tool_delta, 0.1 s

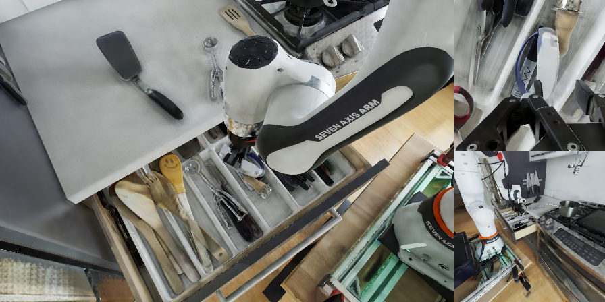R 38 648 314, 0 100 -1, -50 -1 -86, 41. Camera 591, 0 89 45, 100 0 0

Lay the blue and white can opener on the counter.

R503496538501500500501
